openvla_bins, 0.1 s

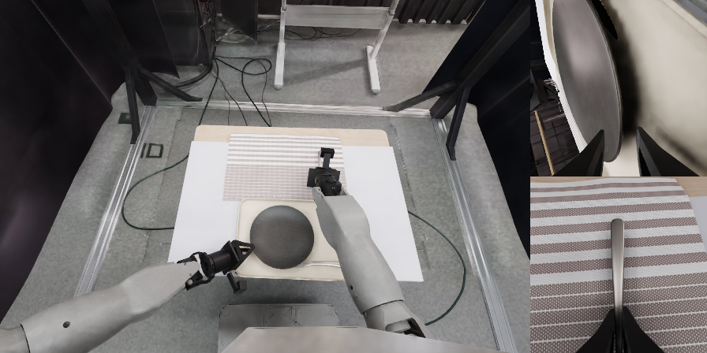R 201 -16 955, 9 -29 95, 99 10 -6, 7. L -49 230 826, 73 -11 68, -49 61 62, 25. Base. Head 0 64. Camera 875, 0 -46 -89

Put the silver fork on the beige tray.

127 130 114 131 123 120 0 124 130 126 128 128 128 75 128 128 128 128 128
